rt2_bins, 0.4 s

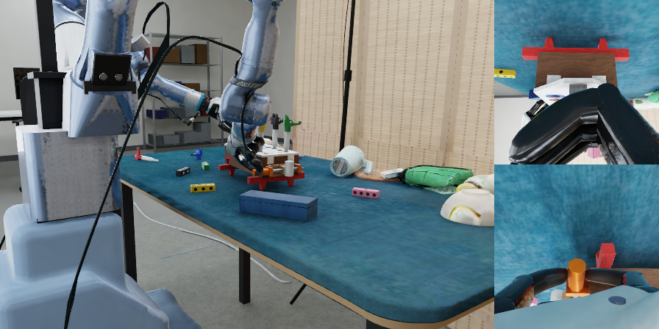R 354 -113 59, 43 -6 -90, 12 99 -1, 16, tips -5 98 112, -22 110 141, -25 79 89, -39 79 74, -58 82 68. L 461 166 124, -8 -82 -57, 100 -9 0, 18, tips 2 99 116, 24 115 143, 24 77 86, 39 75 74, 56 75 66. Camera -234 -966 266, 54 82 -18, 84 -55 0

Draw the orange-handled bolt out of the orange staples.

0 105 132 127 128 128 128 255 128 128 128 128 128 128 128 128 128 128 128 128 128 128 128 128 128 128 128 128 128 255 128 128 128 128 128 128 128 128 128 128 128 128 128 128 128
